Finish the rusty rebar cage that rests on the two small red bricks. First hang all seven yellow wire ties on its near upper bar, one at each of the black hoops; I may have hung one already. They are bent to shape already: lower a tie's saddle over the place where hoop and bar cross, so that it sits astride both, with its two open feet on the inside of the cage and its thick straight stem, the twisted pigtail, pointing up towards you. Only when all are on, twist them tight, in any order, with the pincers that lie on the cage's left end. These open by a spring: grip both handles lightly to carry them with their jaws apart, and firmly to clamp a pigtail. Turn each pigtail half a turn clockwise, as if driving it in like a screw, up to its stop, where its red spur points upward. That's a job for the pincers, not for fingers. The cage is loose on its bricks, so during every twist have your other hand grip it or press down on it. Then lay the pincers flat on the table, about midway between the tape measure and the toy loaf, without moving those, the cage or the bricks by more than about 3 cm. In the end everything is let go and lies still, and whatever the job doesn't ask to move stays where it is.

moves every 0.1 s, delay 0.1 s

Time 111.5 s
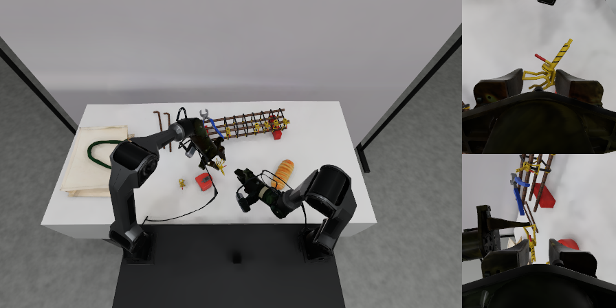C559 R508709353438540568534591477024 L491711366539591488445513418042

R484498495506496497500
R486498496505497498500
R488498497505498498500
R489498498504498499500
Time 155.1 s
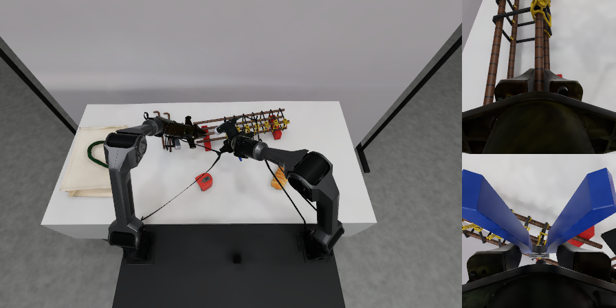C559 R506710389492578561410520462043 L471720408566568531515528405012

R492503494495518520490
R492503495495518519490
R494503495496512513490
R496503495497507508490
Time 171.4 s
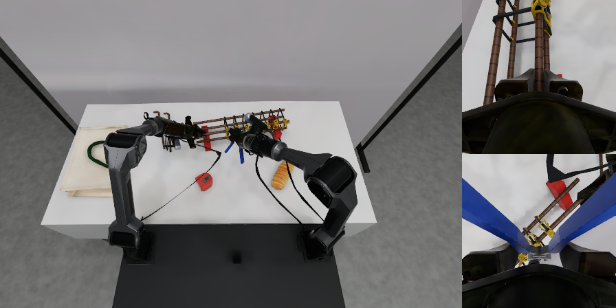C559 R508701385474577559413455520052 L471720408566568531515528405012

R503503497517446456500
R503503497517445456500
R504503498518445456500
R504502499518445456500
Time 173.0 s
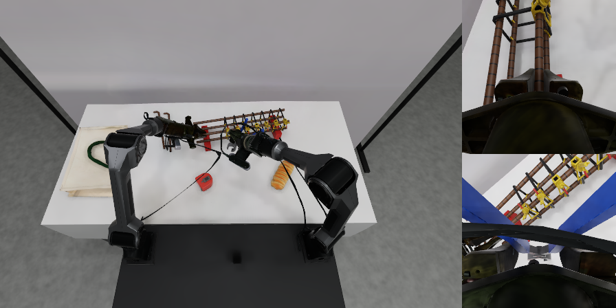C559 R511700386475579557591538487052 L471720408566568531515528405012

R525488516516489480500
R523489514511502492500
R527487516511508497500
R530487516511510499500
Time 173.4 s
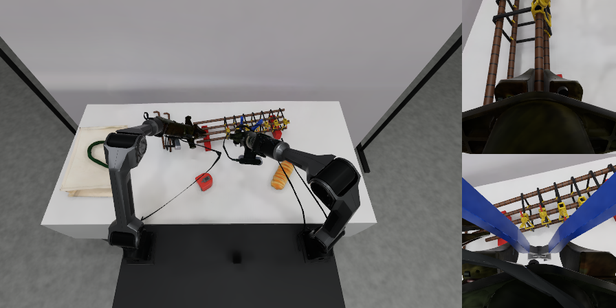C559 R516696391481573566597523502052 L471720408566568531515528405012

R528489514509510500500
R526488514509508500500
R524489512508507501500
R523491511507507501500
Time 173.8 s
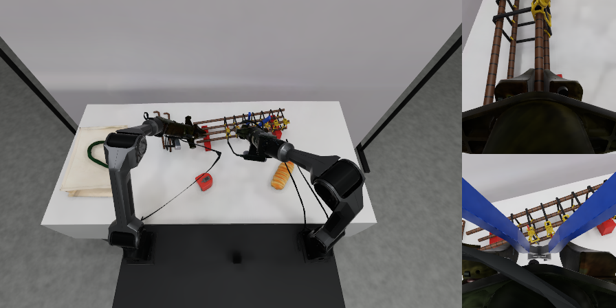C559 R523692395487565575597524496052 L471720408566568531515528405012

R520492510506506501500
R516494508505505501500
R514495506504504501500
R510500505503503500500
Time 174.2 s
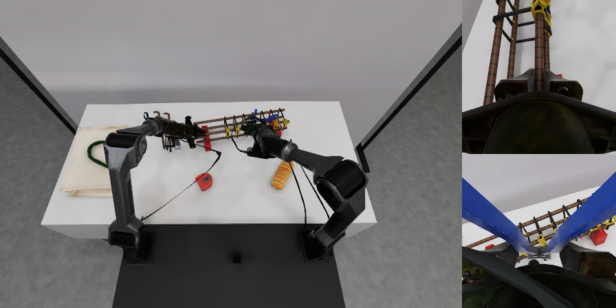C559 R528690398490560579596526493052 L471720408566568531515528405012

R507503506
R504506506
R504509507
R504510506
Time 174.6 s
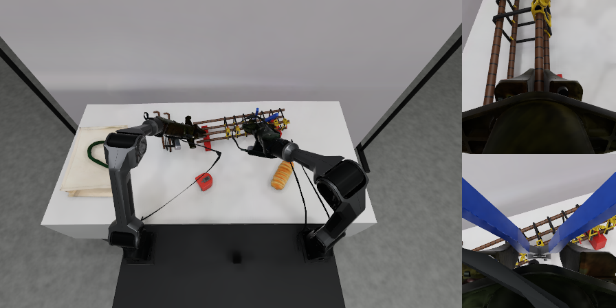C559 R528689399490558581596526493052 L471720408566568531515528405012

R504508505
R504505504
R504504503
R503503503
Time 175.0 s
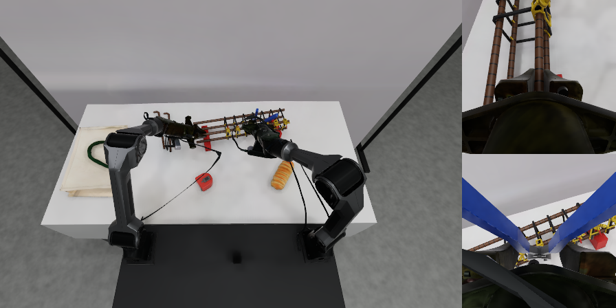C559 R528691400490559580596526493052 L471720408566568531515528405012

R503503503
R503503502
R503502501
R502501501
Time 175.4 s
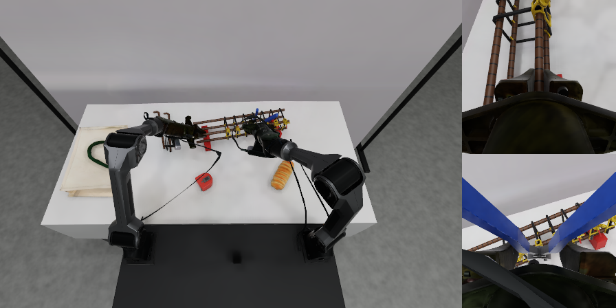C559 R528691401490559580596526492052 L471720408566568531515528405012

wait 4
R500500502
R499501503
R499505507
R499508509
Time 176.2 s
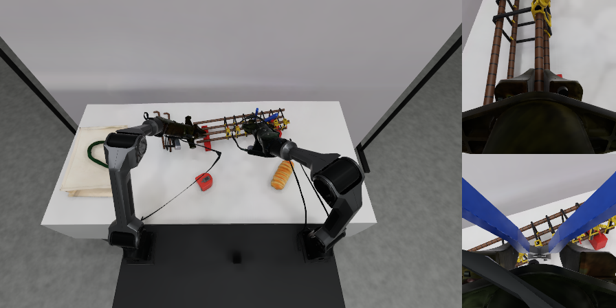C559 R528692402491559580596526492052 L471720408566568531515528405012

R500507507
R499506506
R498505506
R496505507
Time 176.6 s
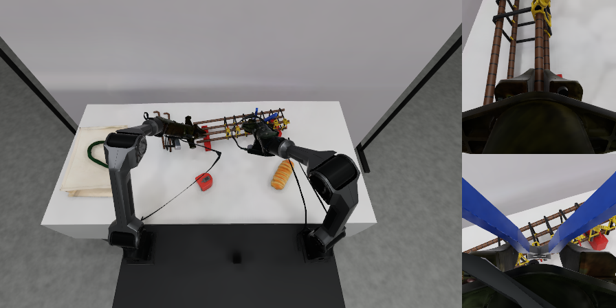C559 R529694404492559580596525491052 L471720408566568531515528405012

R496505505
R496505505
R497506505
R497505505
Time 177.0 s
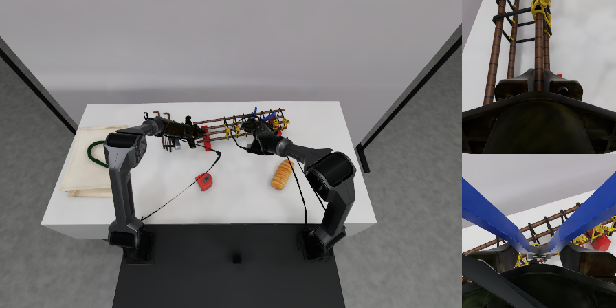C559 R528696406492559580596525491052 L471720408566568531515528405012

R498503503
R498501501
R498500500500499501490
hold
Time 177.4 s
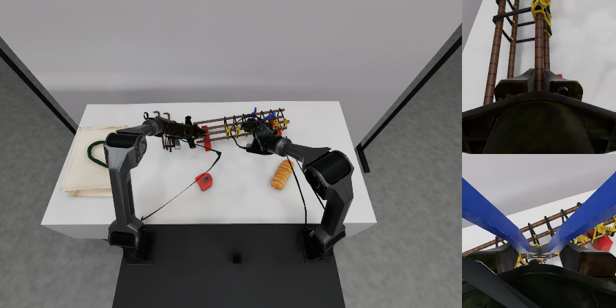C559 R528697407492559580596525492049 L471720408566568531515528405012

R498500500500499501460
R499500499500500500460
R500500499500500500460
R500500499500500500460
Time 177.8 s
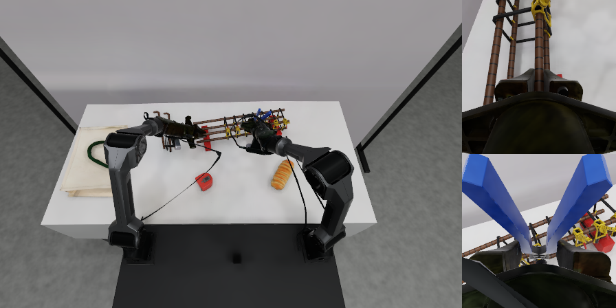C559 R528697407491559580596526492043 L471720408566568531515528405012

R500500499500500500460
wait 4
R503501499499506506490
R505502499498511512490
R507502498497516516490
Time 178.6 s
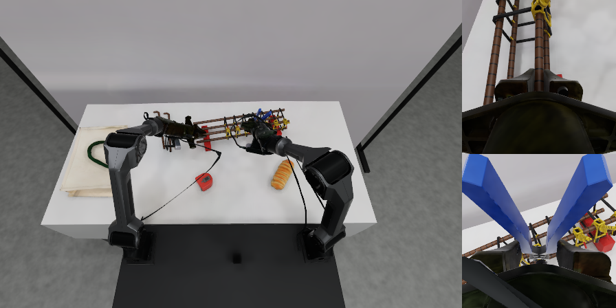C559 R528697407491559580595530488043 L471720408566568531515528405012

R508503498496518518490
R508504497496519519490
R507504497496519520490
R507504497496519519490
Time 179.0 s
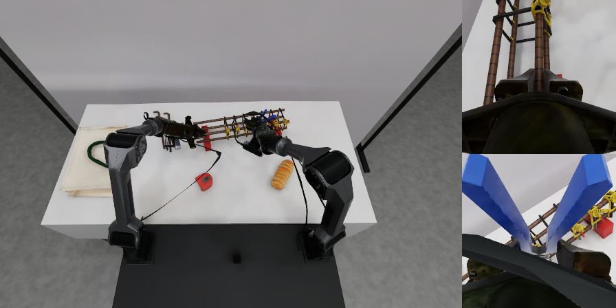C559 R530698406495561579583546470043 L471720408566568531515528405012

R507504497496519519490
R506505496496519519490
R506505496496519520490
R505505496496519520490
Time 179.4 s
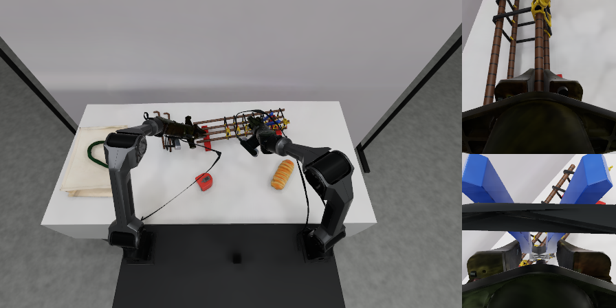C559 R533700405499563577565559452043 L471720408566568531515528405012

R505506495496519520490
R504506495496519520490
R504506495496519520490
R503506495496519519490
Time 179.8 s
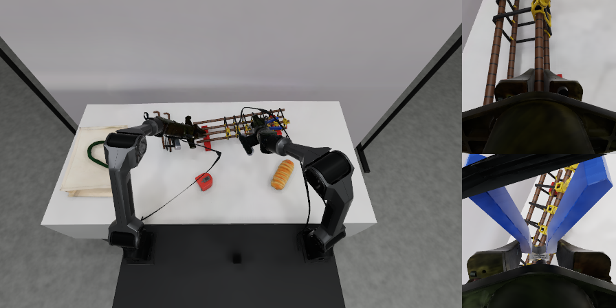C559 R534702403501566575541568439043 L471720408566568531515528405012

R503506494496519519490
R502506494496519519490
R501507494496519520490
R500507494496519520490
